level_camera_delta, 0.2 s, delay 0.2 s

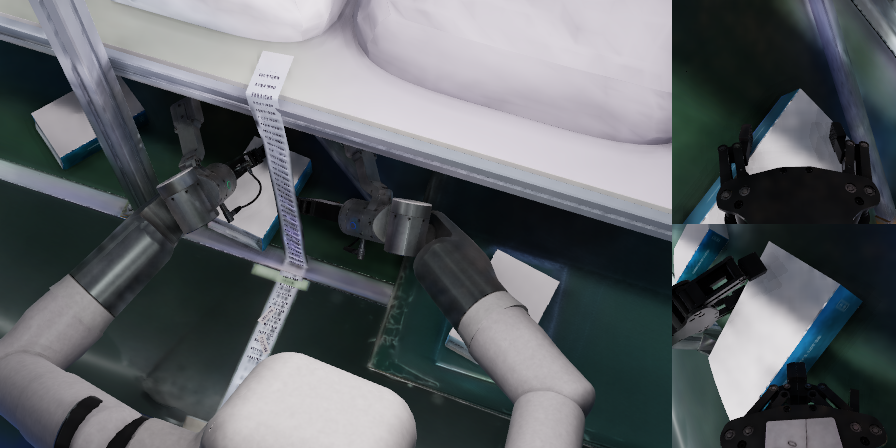R -68 1241 632, -68 56 47, 72 65 25, 0. L -149 1224 705, 22 69 69, 85 -48 21, 70. Camera 1279, 0 90 43, 100 0 0

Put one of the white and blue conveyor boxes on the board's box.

R494509496500497500500 L502508495501502499500
